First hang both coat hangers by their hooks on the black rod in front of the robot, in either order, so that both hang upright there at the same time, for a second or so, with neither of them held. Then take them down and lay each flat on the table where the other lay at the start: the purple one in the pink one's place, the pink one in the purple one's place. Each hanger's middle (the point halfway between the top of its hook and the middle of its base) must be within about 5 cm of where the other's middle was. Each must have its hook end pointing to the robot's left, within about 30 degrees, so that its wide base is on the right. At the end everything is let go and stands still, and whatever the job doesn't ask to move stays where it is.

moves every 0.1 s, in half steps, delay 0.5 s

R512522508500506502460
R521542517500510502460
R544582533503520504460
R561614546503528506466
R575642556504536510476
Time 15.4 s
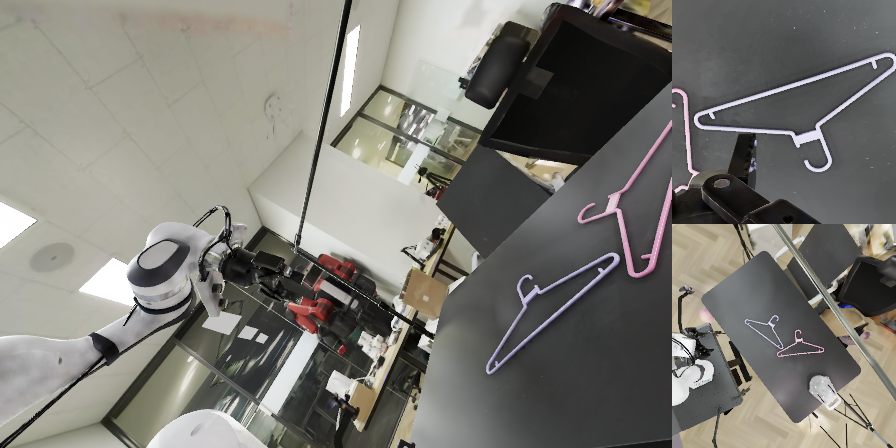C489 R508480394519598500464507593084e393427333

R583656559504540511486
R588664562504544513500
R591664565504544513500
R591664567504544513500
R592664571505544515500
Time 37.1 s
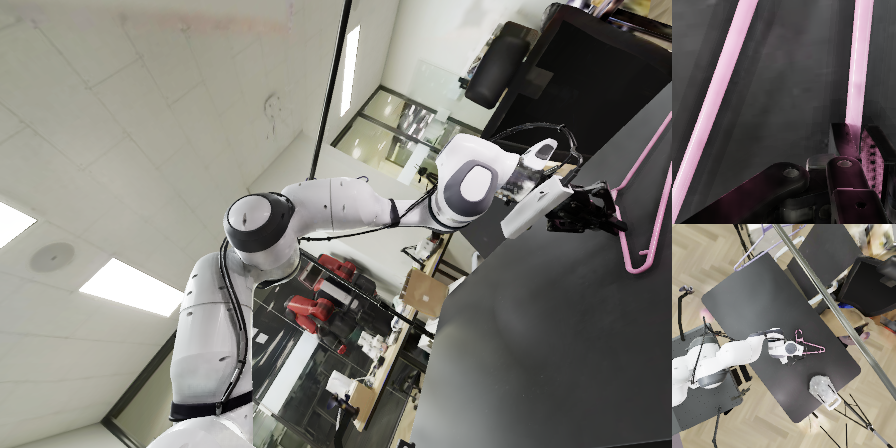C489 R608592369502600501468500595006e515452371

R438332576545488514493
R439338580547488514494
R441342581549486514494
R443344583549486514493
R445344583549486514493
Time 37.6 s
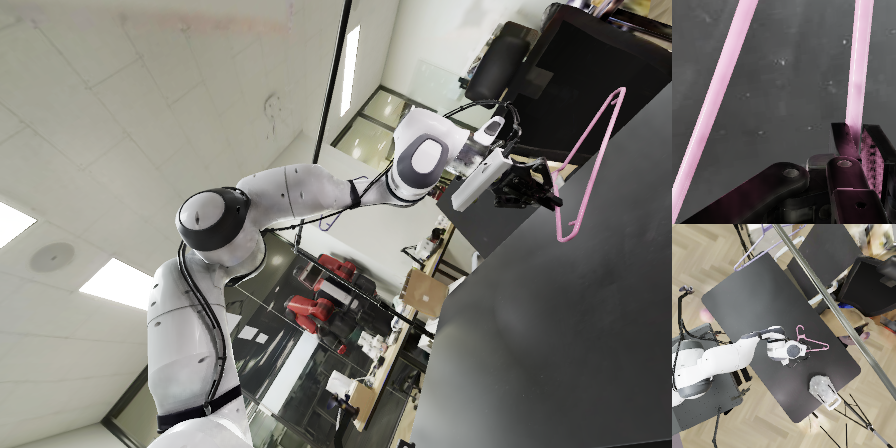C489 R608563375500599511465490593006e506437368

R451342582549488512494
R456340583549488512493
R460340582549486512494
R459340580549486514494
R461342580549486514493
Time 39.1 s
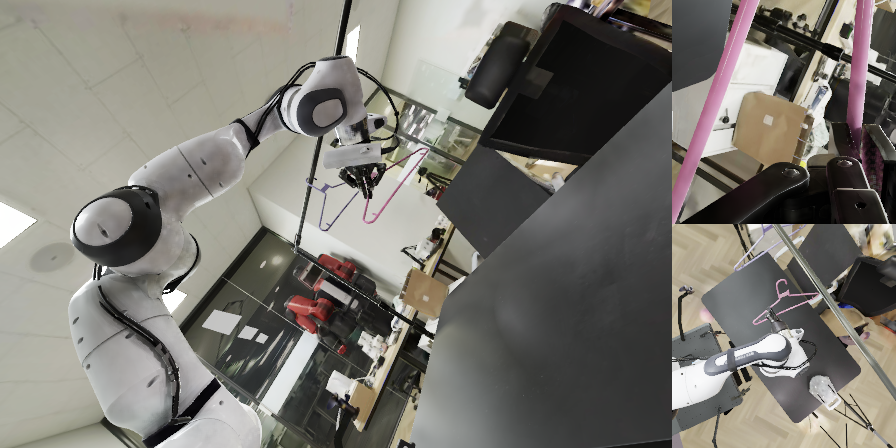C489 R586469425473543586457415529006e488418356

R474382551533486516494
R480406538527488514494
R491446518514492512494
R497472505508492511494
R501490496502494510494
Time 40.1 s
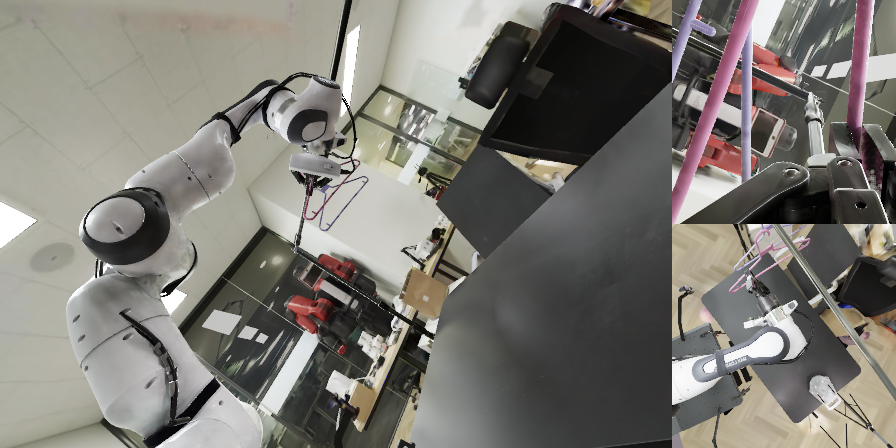C489 R577428447461502592461409486006e487418357

hold
hold
hold
hold
hold
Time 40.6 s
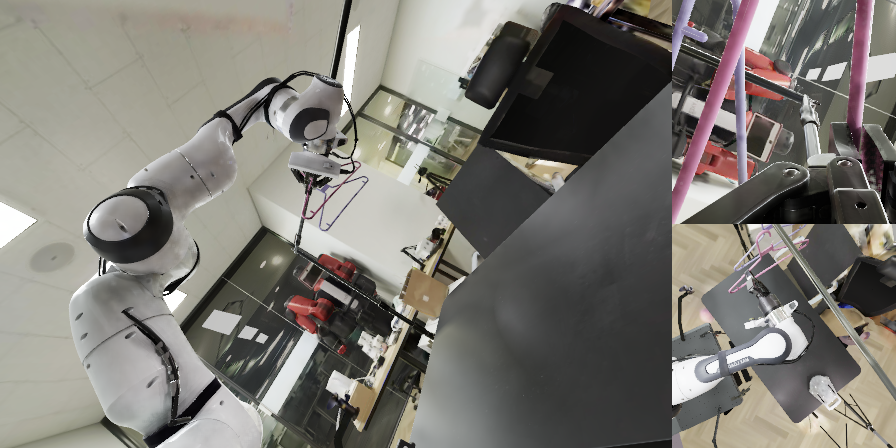C489 R577428446459500591465407485006e489419357

hold
hold
hold
hold
hold
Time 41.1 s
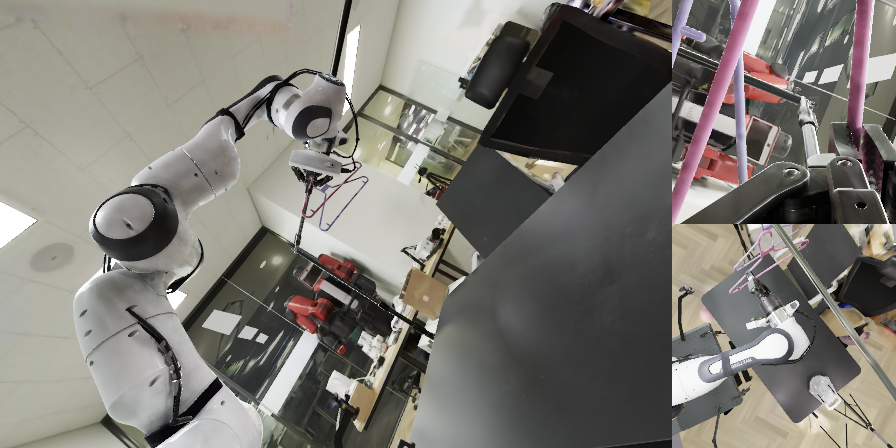C489 R577428446458500591466407484006e490420357

R507504507
R519508513
R532508519
R542508521
R551508524
R555508523
R557508525
R559506524
R557506525
R557506523
R546506518
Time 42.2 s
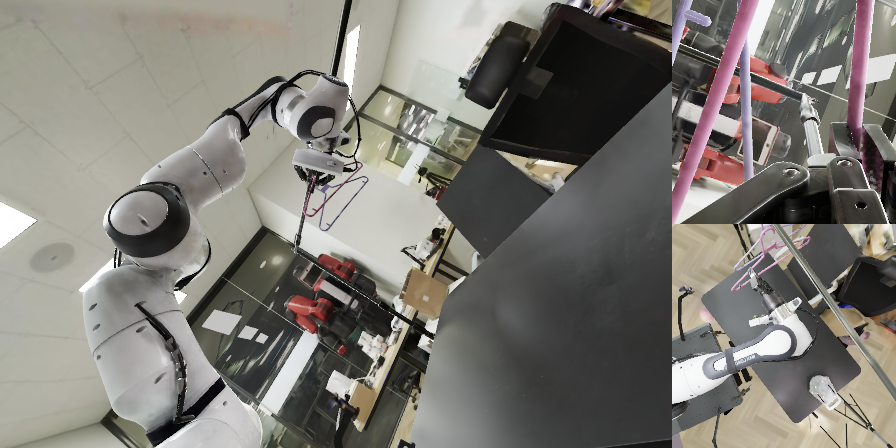C489 R580428448458499591467407484006e494423358

R535508512
R524520508
R517530505
R513538506
R511544506
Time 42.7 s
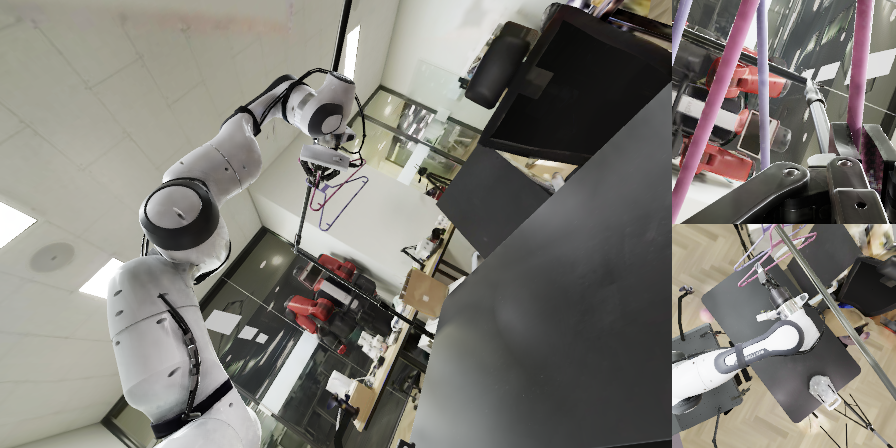C489 R588428452458498591467407483006e501429360

R509548505
R509550505497502494494
R507540505499502494494
R505530503499504494494
R505522503499504494494
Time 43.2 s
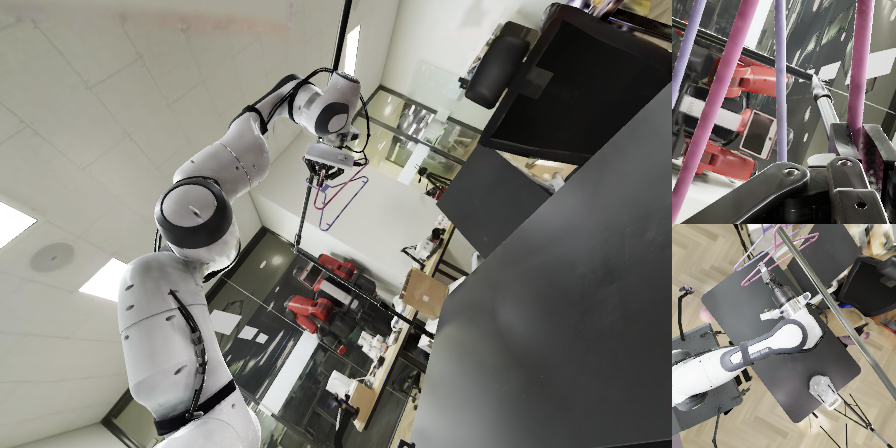C489 R590430452458498591468407483006e504432360

R503516504499504494494
R503514504497504494494
R503514504497504494494
R503512504497502494532
R501508504497502496532
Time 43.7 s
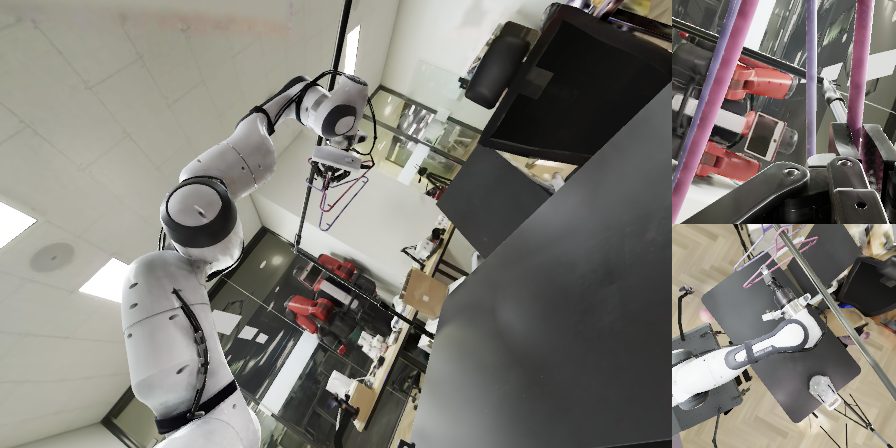C489 R591435452457498590469406484006e505433360

R498502502500502498530
R498502500500502500521
R498500500500500500511
hold
hold
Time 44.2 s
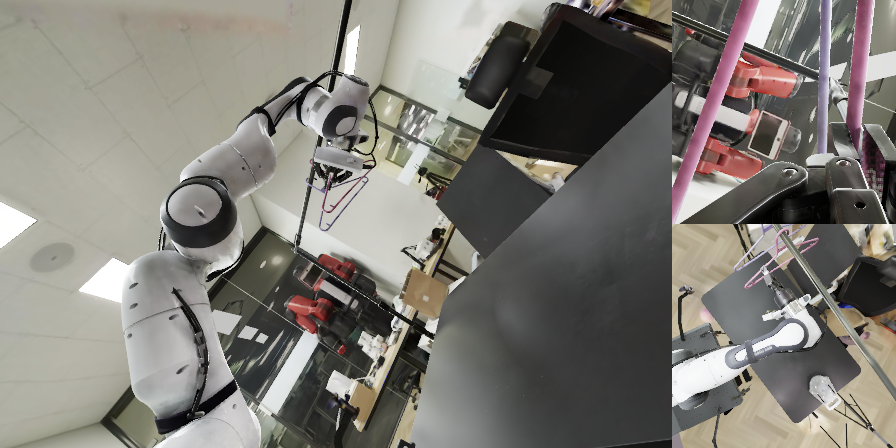C489 R591437453458500591467407484012e505433360

hold
R507500481
R516500463
R523500445
R527500432
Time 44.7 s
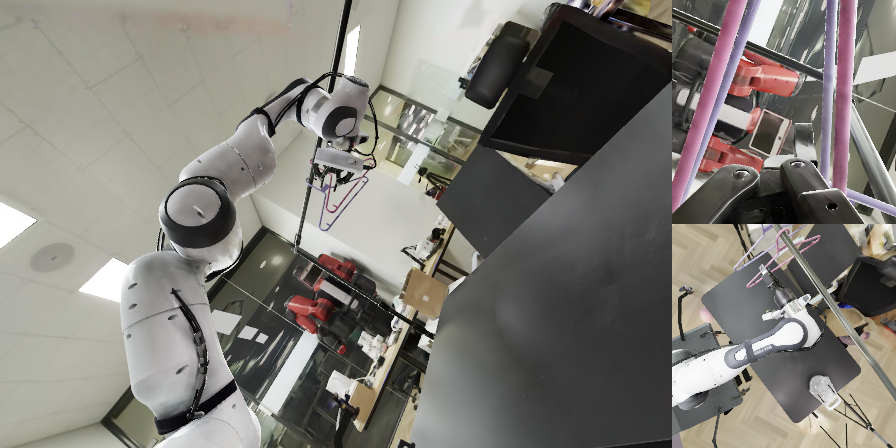C489 R591437453459500591466407485038e504433360

R519498446
R512500465
R507502484500494502500
R503502495500492502500
R504502497500492502500
